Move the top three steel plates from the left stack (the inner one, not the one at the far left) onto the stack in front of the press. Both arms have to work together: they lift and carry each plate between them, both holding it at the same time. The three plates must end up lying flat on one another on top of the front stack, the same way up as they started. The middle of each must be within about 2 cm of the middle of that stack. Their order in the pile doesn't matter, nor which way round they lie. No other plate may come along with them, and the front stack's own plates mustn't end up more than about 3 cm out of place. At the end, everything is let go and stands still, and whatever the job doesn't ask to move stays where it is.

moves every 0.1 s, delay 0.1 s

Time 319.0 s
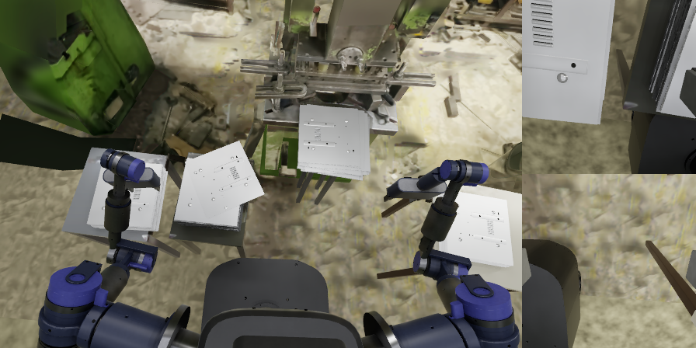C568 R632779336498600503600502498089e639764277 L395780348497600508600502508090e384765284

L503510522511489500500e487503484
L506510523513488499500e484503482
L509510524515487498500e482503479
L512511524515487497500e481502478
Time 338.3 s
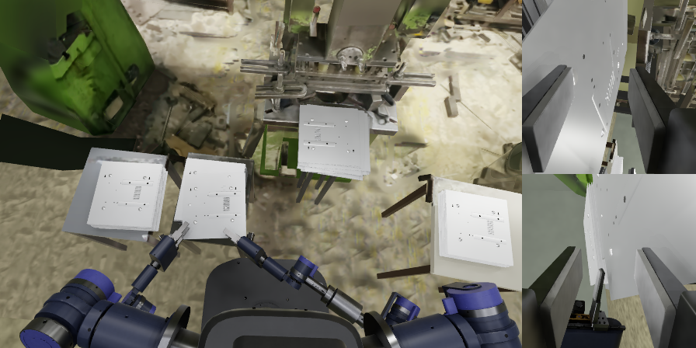C568 R471801310423523560518597486029e610775222 L431801316550524583512403521030e377742174

R513499496502501502500 L495500490503502498500
R513499496502501503500 L495500490503502499500
R513500496502501503500 L495500490503502499500
R513500496502501502500 L495500490502503498500e490496500
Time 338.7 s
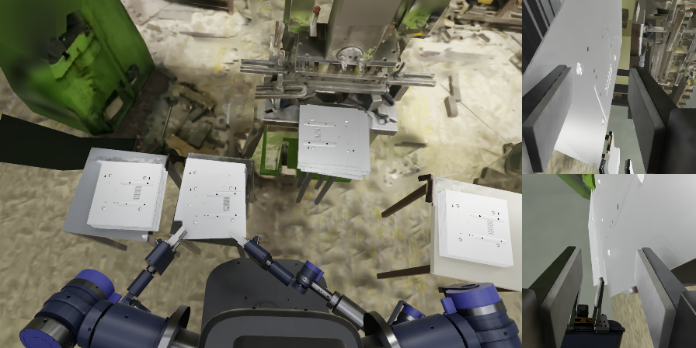C568 R477802308424519562515598488029e613774216 L429801312553519582511402516030e375740173

R513500496502501502500 L495500490502503498500e488496501
R513499496502501502500 L496500490503502498500
R513499496502501502500 L496500491503502498500
R513500496502501503500 L495500491502503499500
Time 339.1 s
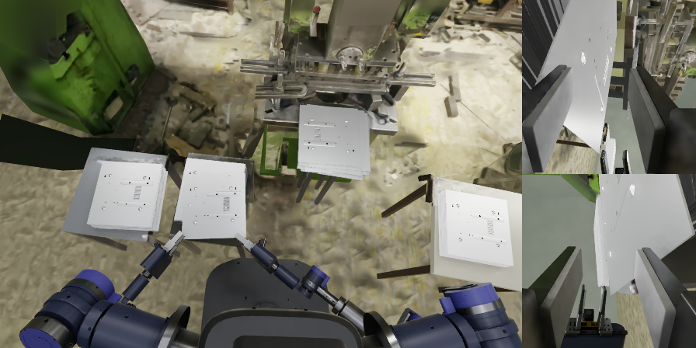C568 R482802306424515563512599490029e616773210 L427802308557514581508401512030e372739173

R514500496502501503500 L495499490502503499500
R514499496502501502500 L495499490503502498500
R513500496502501502500 L495500490503502498500
R510502497503501503500 L496503492503502498500
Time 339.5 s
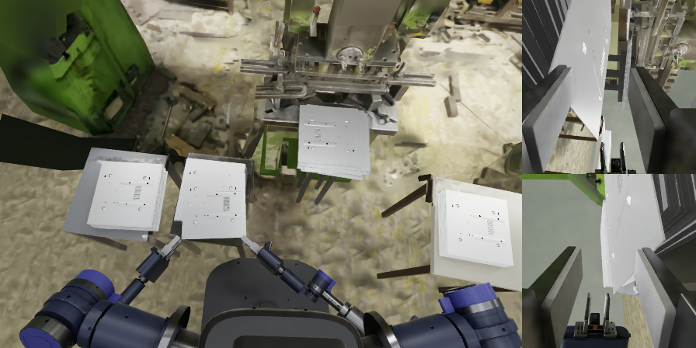C568 R488801304425510565507599493029e618772206 L425802303560510579506400508030e371739174

R508505497503501503500 L497505494503501498500
R506510498503500503500 L498508496504501498500
R503511498504500504500 L498512498505500497500
R500510500503500504500 L500511501504500497500
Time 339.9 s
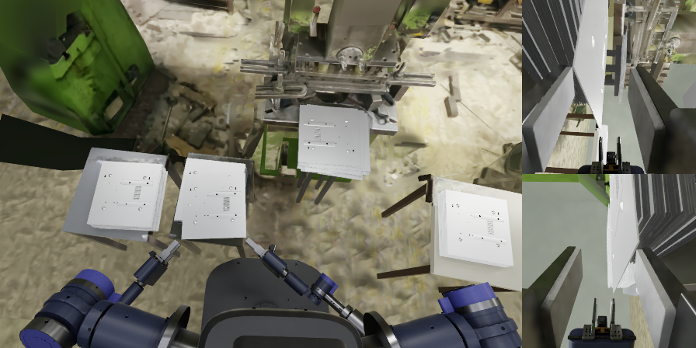C568 R491806302425503566503600498029e617771203 L423806301562503579502400502030e371741176

R498508502502500503500 L502508503503500498500
R494503506 L504504506
R491500508 L506501509
R494498506 L504500507
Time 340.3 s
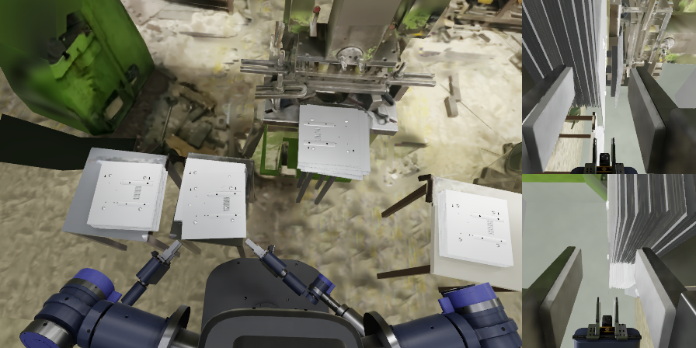C568 R489808304425500566500600499029e614771205 L424808303561501579501400500030e373745179

R494498505 L504500506
R493500506 L505500507
R494499506 L505500507
R496498504 L503499504
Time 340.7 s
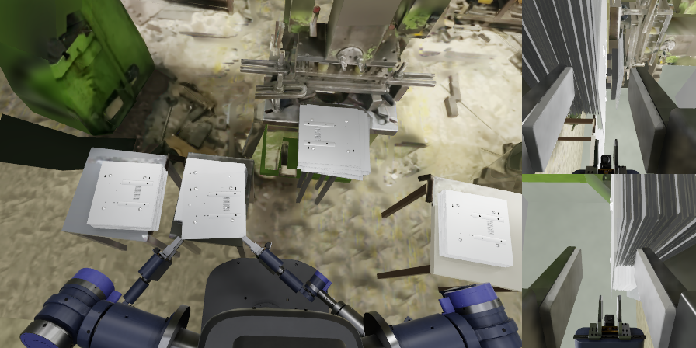C568 R486808306425500566500600500029e611772207 L426809306561500579501400500030e374747180

R496498504 L503499504
R495499504 L503500505
R495499504 L503500505
R496499504 L503500504
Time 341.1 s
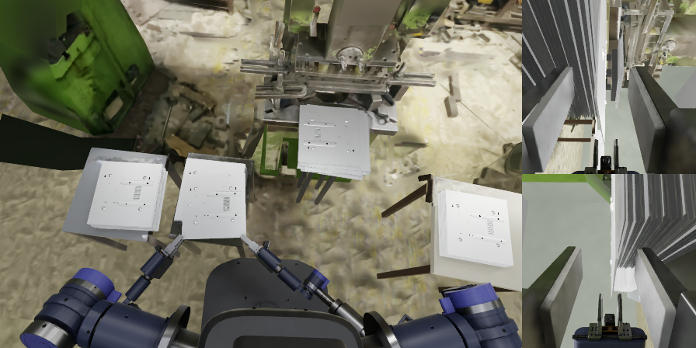C568 R485808307425500566500600500029e610772208 L427809307561500579501400500030e374748181

R496499504 L503500503
R498499502 L502500502
R498498502 L502500502
R497499503 L502500503
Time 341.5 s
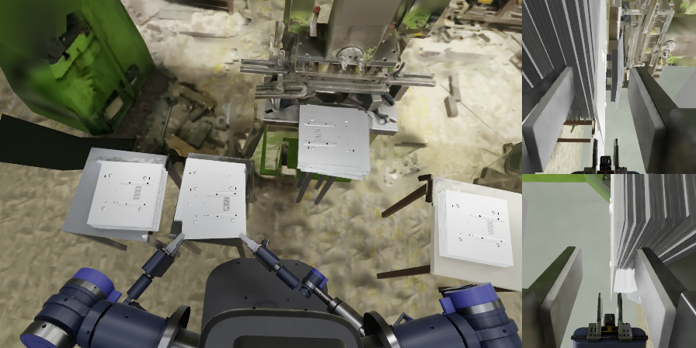C568 R484808308425500566500600500029e608772210 L428809309561500579501400500030e375749182

R497499503 L502500503
R498498503 L501499503
R498498502 L501499502
R498499502 L502500501
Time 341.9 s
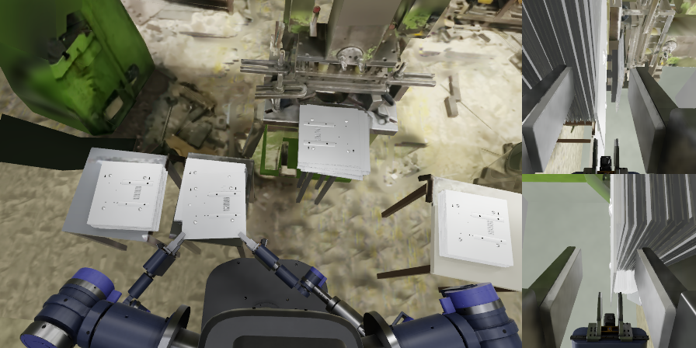C568 R483808309425500566500600500029e608772211 L429809310561500579501400500030e375749183

R498499502 L502500502
R498499502e501502506 L501500502e496500502
R498499502e502502507 L501500502
R498498503 L501500502
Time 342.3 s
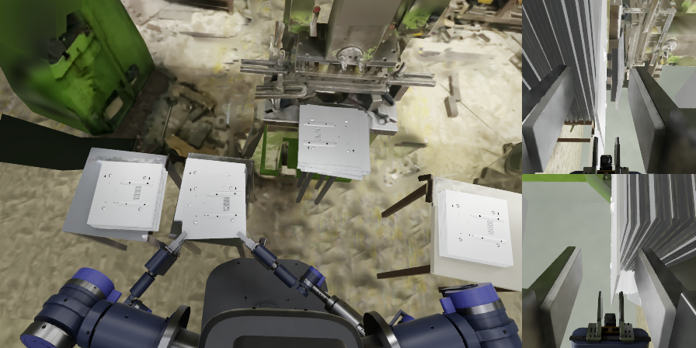C568 R481808310425500566500600500029e607773212 L430809310561500579501400500030e375750183

R499498502
R499499501 L501499501
R498499502 L501500502
R498499502 L501500502
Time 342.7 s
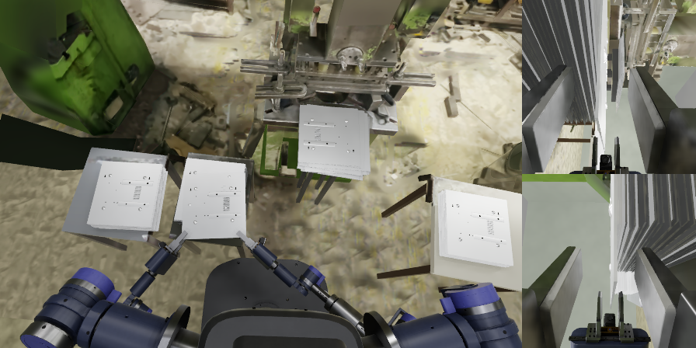C568 R481809311425500566500600500029e607773213 L430809311561500579501400500030e375750184

R498499502 L502499502
R498498502 L501500502
R499498501
hold
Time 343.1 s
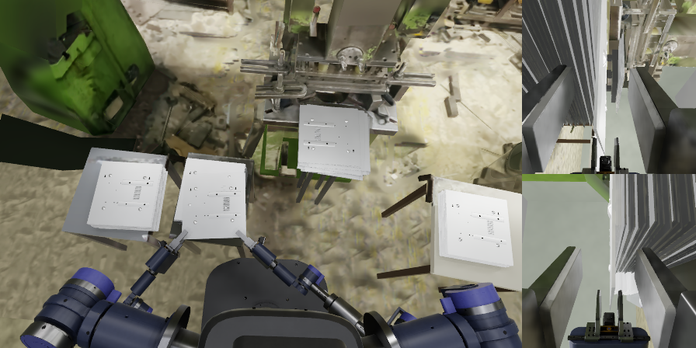C568 R481809311425500566500600500029e607773214 L431809312561500579501400500030e375750184

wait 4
R501500501 L501499500
R501500502 L501499501
R501500502 L501500501
R501500503 L501500501
R501499503 L501500501
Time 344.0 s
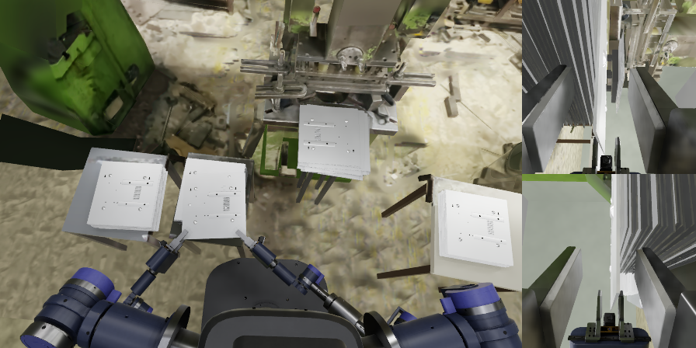C568 R481808312425500566500600501029e607773214 L431809312561500579501400500030e375751184

R501499502 L502500501
R502501502
R501500502 L501500501
hold
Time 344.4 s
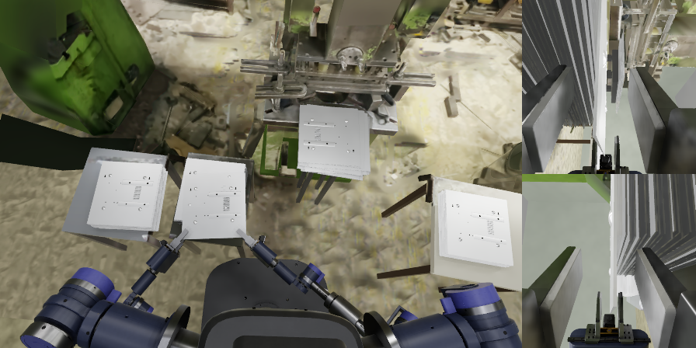C568 R481809313425500566500600500029e607773215 L431809313561500579501400500030e375751185

hold
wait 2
R500500500500500500470 L500500500500500500470
R500500500500500500470 L500500500500500500470
R500500500500500500489 L500500500500500500489
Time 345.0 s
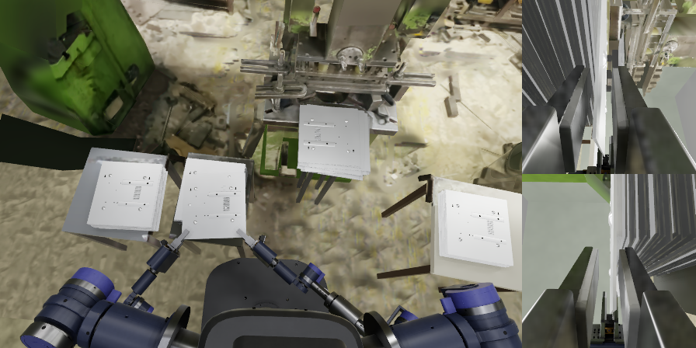C568 R481809313425500566502600501007e607773215 L431809313561501579502400499007e375751185

hold
hold
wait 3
R503494500 L502494500
R505488501 L504488501
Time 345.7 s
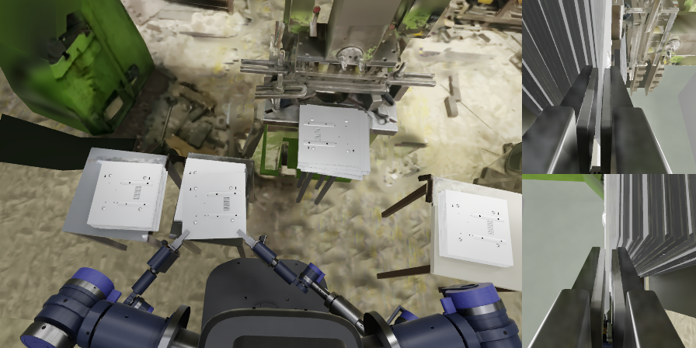C568 R482809313425501566503600501003e608774215 L432809313561501579502400499003e375751184

R505487501 L505487501
R505489501 L505488501
R505488501 L505488501
R505487501 L505487500
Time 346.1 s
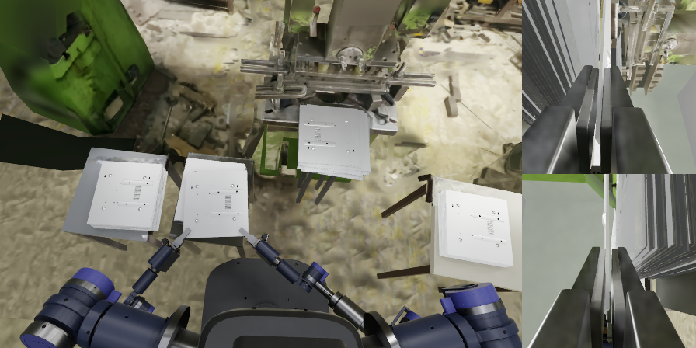C568 R484803313425501566502600501003e612774214 L434803313561501579502400499003e375749182

R505487501 L505487500
R505487501 L505488501
R505488501 L505488501
R505488501 L505487501
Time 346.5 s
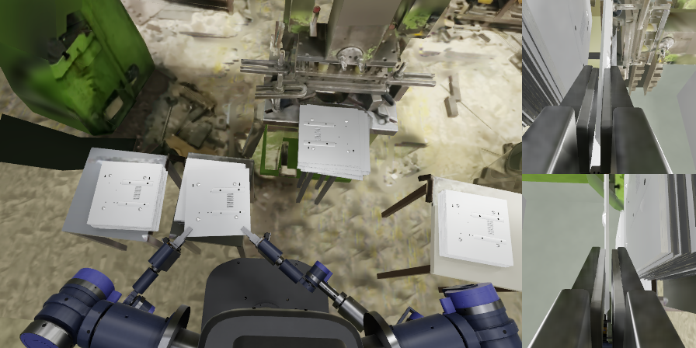C568 R486798313425501566502600501003e616774213 L436798313561501579502400499003e375747180

R505487501 L505487501
R503493501 L502493500
Le495499501
hold
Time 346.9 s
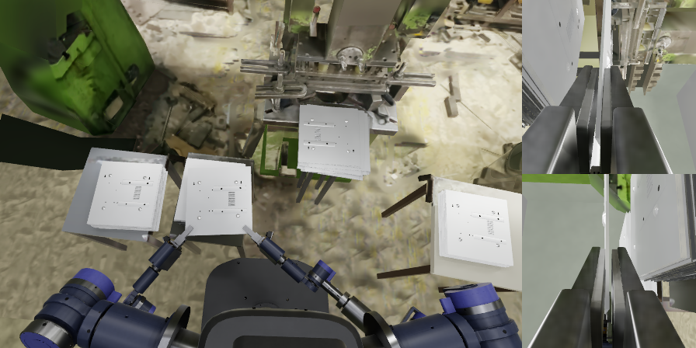C568 R488795314425501566502600501003e618774213 L438795313561501579503400499003e375746179

hold
hold
hold
R505497503 L505498504
R509495505500501500498 L509496507500501500498
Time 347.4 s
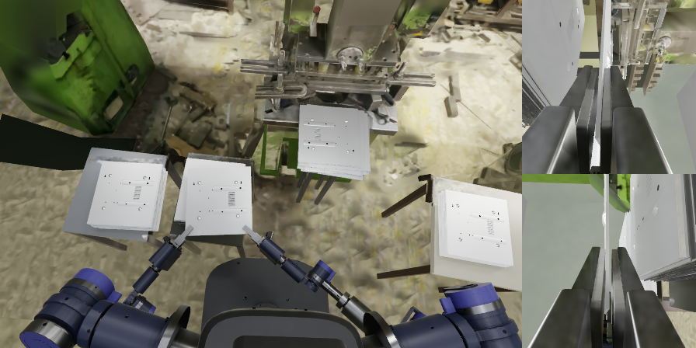C568 R488795314425501566502600501003e618774213 L438795314561501579502400499003e374746179

R510495505 L510494508
R510495505500501500498 L510495508500501500498
R511495506500502500498 L510495508500502500498
R510495505 L510495508
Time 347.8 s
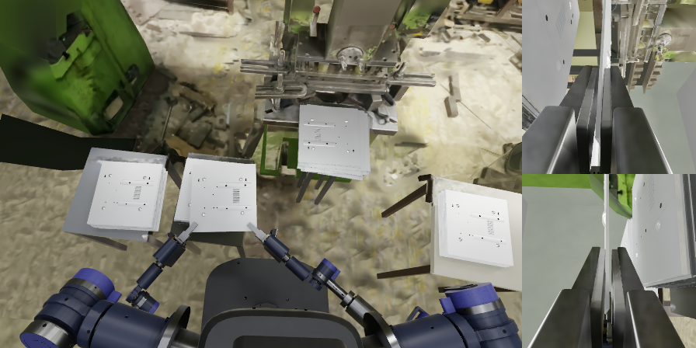C568 R492793316426501567502600501003e622774213 L443792317563501578502400499003e374748181

R510495505 L511495507500501500498
R511495506500501500498 L510495507
R510495505 L510495508500501500498
R510495505500502500498 L510495508500502500498
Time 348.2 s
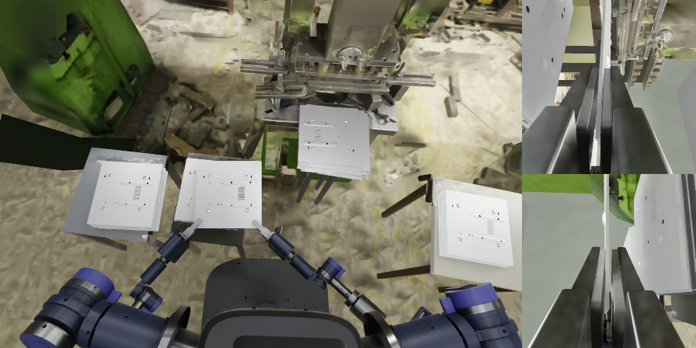C568 R498790319427501568502600501003e625774213 L448790320564501577502400500003e374750185

R511495505 L510495508
R510495505 L511495508
R510495506500501500498 L511495508500501500498
R510495506 L510495507e495505510
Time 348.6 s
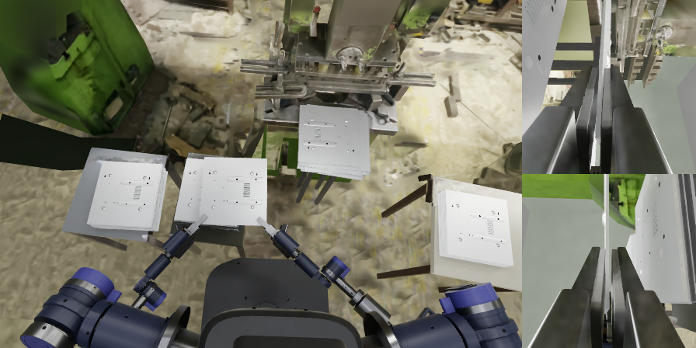C568 R502788321429501570502600501003e628773213 L452788324566501575502400500003e373752188

R510495505500502500498 L510495507500502500498
R510495505e504499497 L510495508
R510496505 L510495508
R511495506501501500498 L511495507500501500498
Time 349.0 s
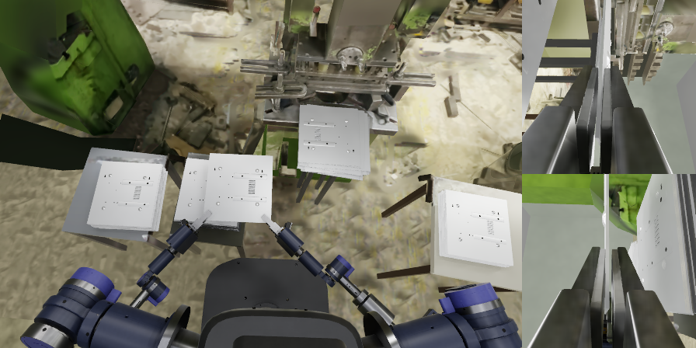C568 R507786323430501571502600500003e630773212 L457786327567501574502400500003e372755192

R511495506 L511495508
R510495505500501500498 L510495508500502500498
R510495505500502500498 L510496508
R510495505 L510496508
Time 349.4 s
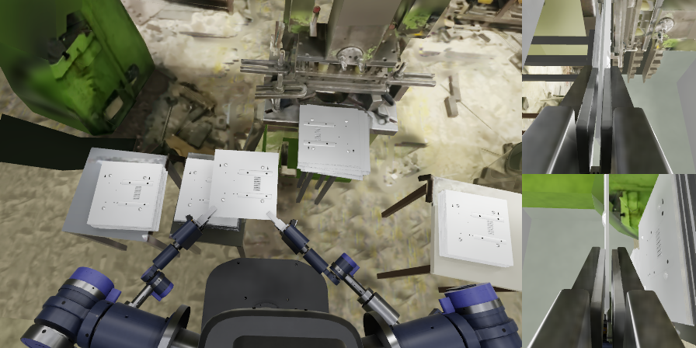C568 R511784325431501573502600501003e634773213 L461784330569501573502400499003e372757196

R511496506 L511495508500501500498
R510495505500501500498 L510495507
R510496505 L510497507500502500498
R511498506500501500498 L511498508
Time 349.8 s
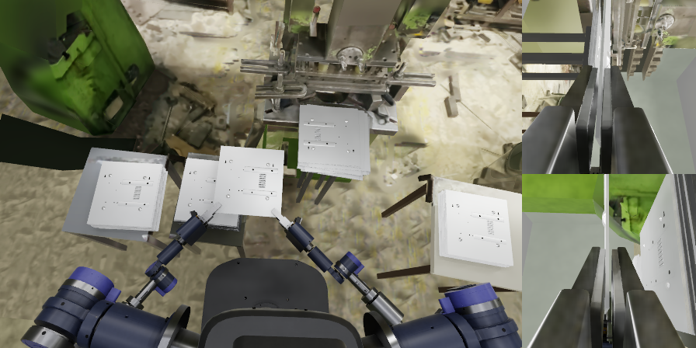C568 R515782327432501574502600501003e636772213 L466782333570501572502400499003e372759200

R511498506 L511498508e505507510
R511498506500501500498 L511498508
R512498506 L512498508500501500498
R511498506500501500498 L512498508
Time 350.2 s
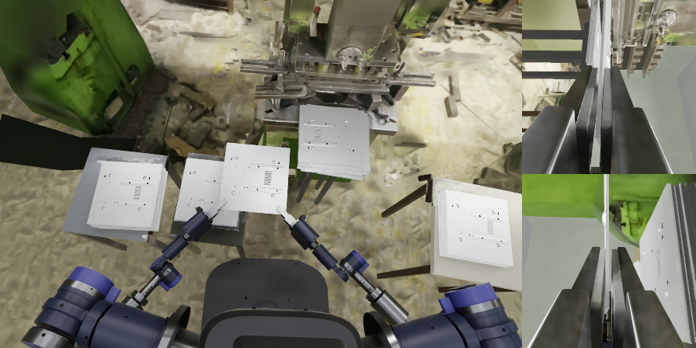C568 R521782330433501575502600501003e640772214 L471781336571501571502400499003e374762205

R511498506 L511498508
R510498506500501500498 L510498507500501500498
R510499506 L511499507
R511499506 L511500508
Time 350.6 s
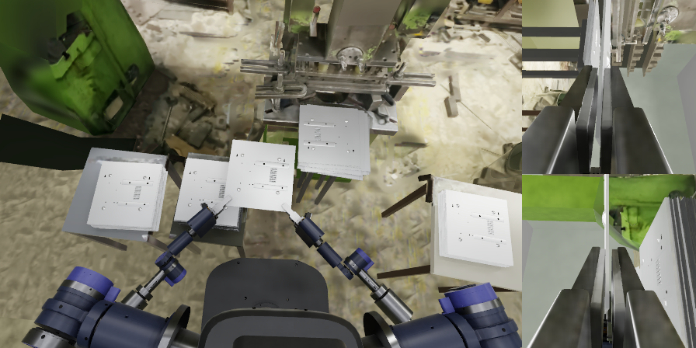C568 R525781332434501576502600500003e643771214 L476781339571501570502400500003e375765210

R512500506500501500498 L511500508500501500498
R512500506 L512499507
R511500506 L512500508
R511500507 L512500508500501500498
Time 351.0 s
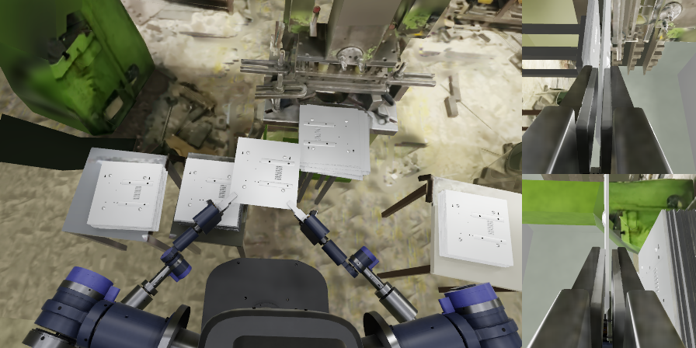C568 R531781335435501576502600500003e646770215 L481781342572501569502400500003e378767214

R512500507500501500498 L512499508
R511499506 L511500508
R511500506 L511500507
R512500507500501500498 L512500507500501500498
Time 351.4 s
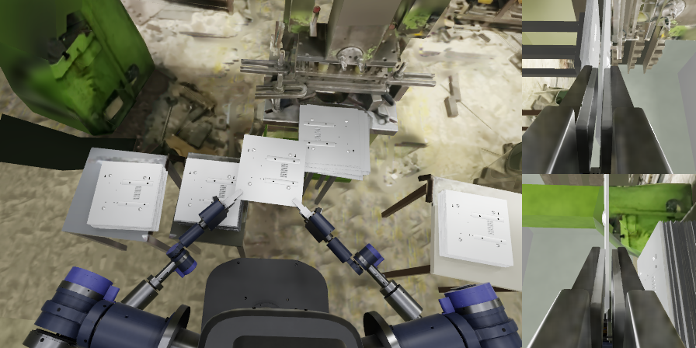C568 R536781337436501577502600500003e650769217 L486781345573501569502400500003e380769219

R511499507 L512500508
R511500506 L511500508
R512500507500501500498 L511500508500501500498
R512500507 L512500508
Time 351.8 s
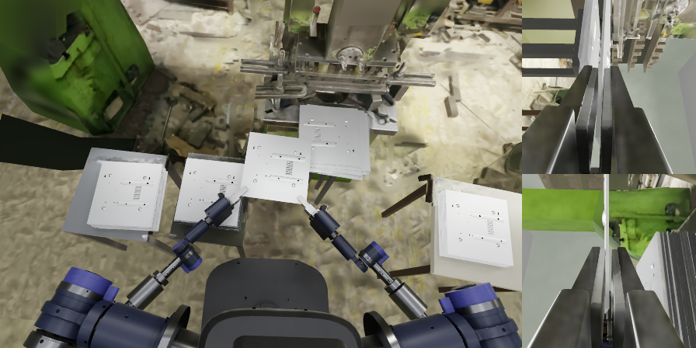C568 R540781340437501578502600500003e653768218 L491781349574501568502400500003e383771223

R512500506 L512500508
R511500506 L511500508500501500498
R511500507500501500498 L511500507
R511500507 L512500507
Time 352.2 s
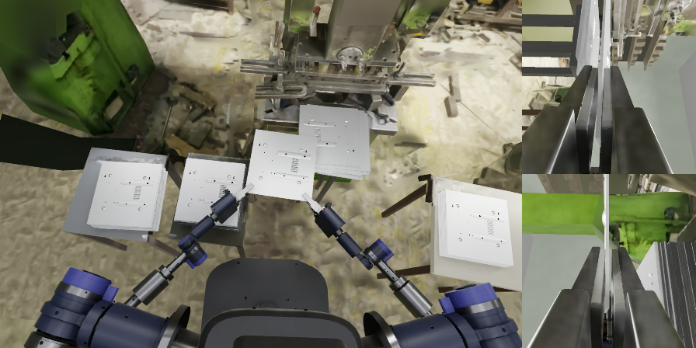C568 R545781343438501578502600500003e657767219 L496781352574501567502400500003e386772228

R511500506 L512500508
R512499507500501500498 L512500508500501500498
R512500507 L512500507e503502514
R511500506 L511500508
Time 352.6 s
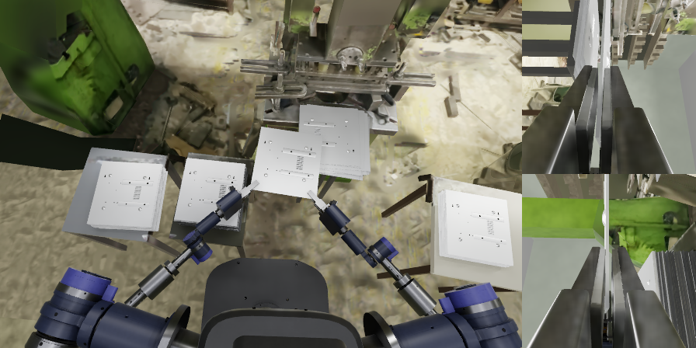C568 R551781345438502579502600500003e660766220 L502781355575501566502400500003e389773233

R512500506500501500498 L511500508499501500498
R512500507 L512500507
R511500506 L512500508
R511500506 L512500508
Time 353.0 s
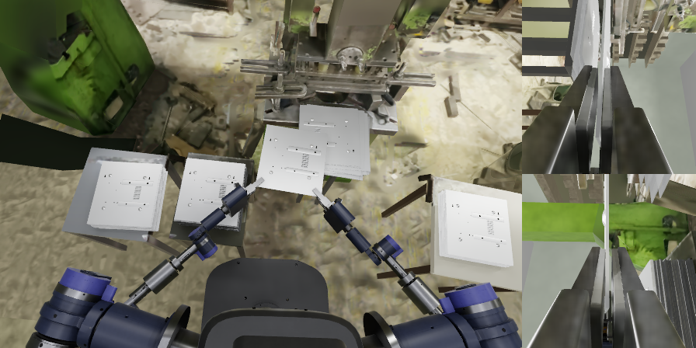C568 R556782348439502579502600499003e663765221 L507782358576502565502400500003e392774238

R512500507500501500498 L511500507500501500498
R511500507 L511500508
R511500506 L512500508
R512499507500501500498 L512499507500501500498
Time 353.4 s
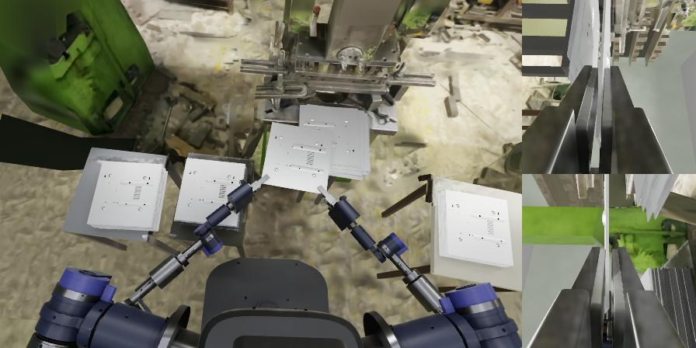C568 R561782350440502580502600499003e666763223 L512782361576502565502400500003e396775242

R512499507 L512499507
R511500506 L511500508
R511500506500501500498 L511500508500501500498
R511500507 L512500508
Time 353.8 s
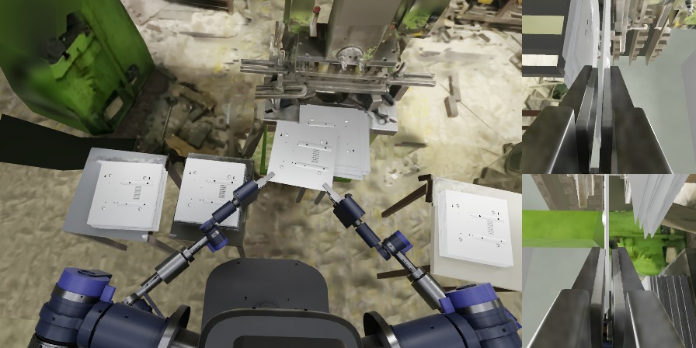C568 R566782353441502581502600499003e669762224 L517782364577502564502400501003e400775246

R512500507 L512500508
R512499507501501500498 L512500507
R511500506 L512500507500501500498
R511500506 L512500508
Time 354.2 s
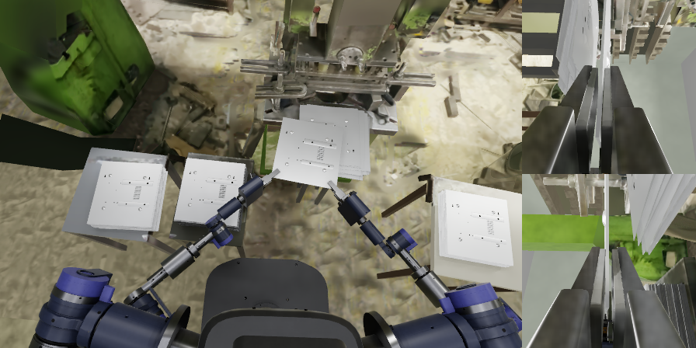C568 R571782355442502582502600499003e671761225 L522782367578502563502400500003e404775250

R512499507500501500497 L512500508
R511499507 L512499507500501500498
R511500506e509495506 L511499507
R512500506 L511500508
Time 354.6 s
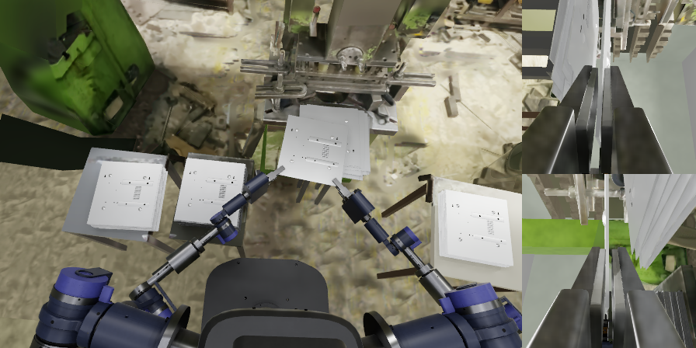C568 R576782358443502582502600499003e673759226 L527782370578502562502400501003e408774255

R512500507500501500497 L512500508500501500498
R511499507 L512500507
R511499506 L512500507
R511500507 L512499508500501500498
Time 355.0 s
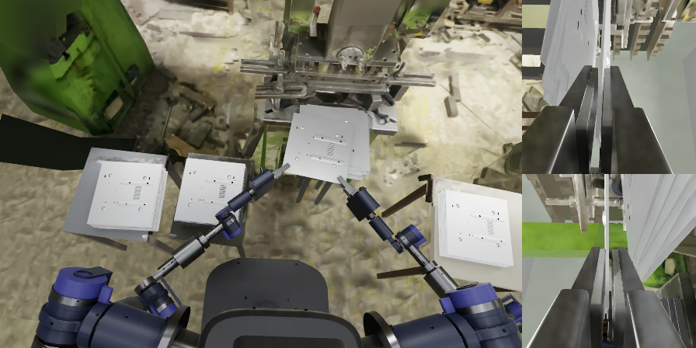C568 R581782360443502582502600499003e676757227 L532782373579502561502400501003e412773259

R512500507500501500497 L512499508
R511499506 L511500508
R511500507 L511501508500501500498
R511501508500501499497 L511501508
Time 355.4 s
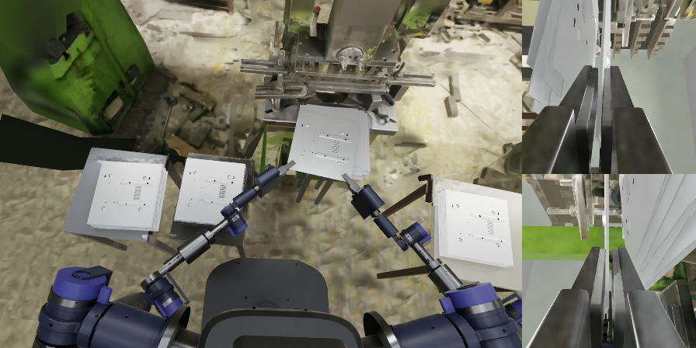C568 R585782363444502583502600499003e679756229 L537782376580502560502400501003e416772262

R511501508 L511501509
R510501508 L511501509500501500498
R510501509500501500497 L511500508
R510501508 L509500508
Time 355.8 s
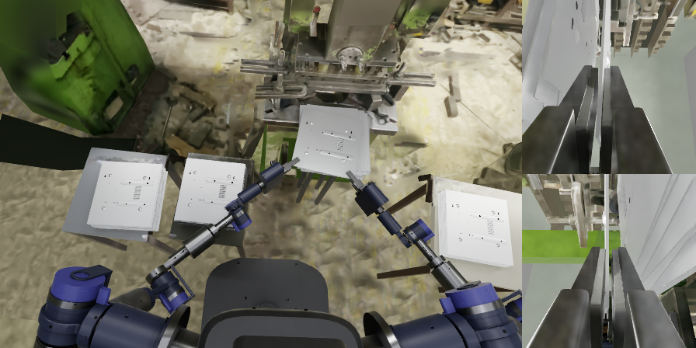C568 R590783366445503584502600498003e681754231 L542783380580502559502400501003e421770267

R507500505 L507500506
R505502506 L506502506499500501498
R504503508499500500497 L504503508
R503503508 L503503508
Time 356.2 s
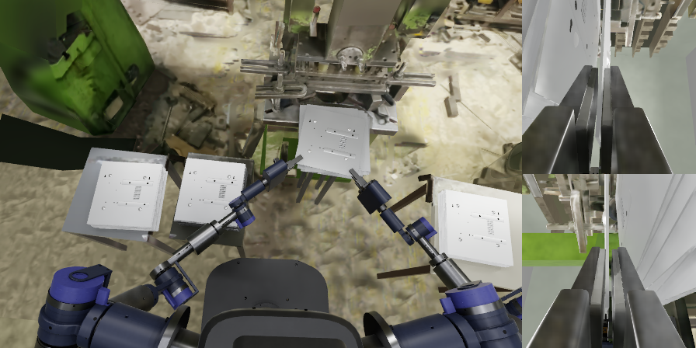C568 R593784369446503584501600497003e682754232 L545784382580503559503400502003e423769270

R503502507 L503504506499501500498
R503502506 L503503505
R502502505500500500497 L502502506
R502502505 L502502505
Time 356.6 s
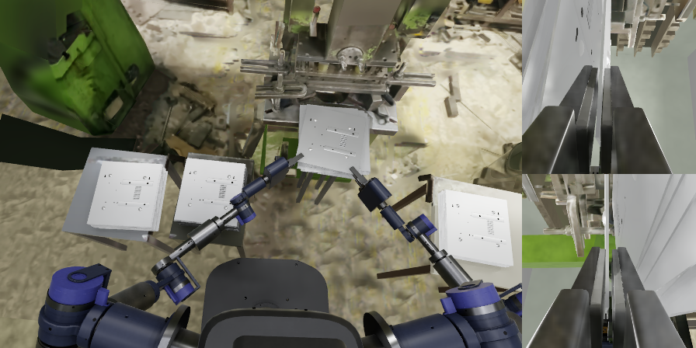C568 R594785372446504584501600496003e682754235 L546786385581504559503400503003e425768274

R502501505 L502502504
R501501503 L501501503
R501501502499500500497 L501501503
R501501503 L501502503
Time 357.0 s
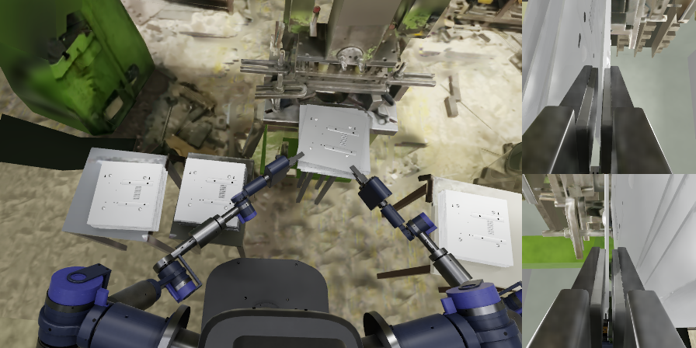C568 R594786373446504584501600496003e682754237 L547786387581504559503400504003e426767275

R501501503 L501501503499500501498
R501501503 L501501503
R501501503 L501501502
R501501503 L500501502
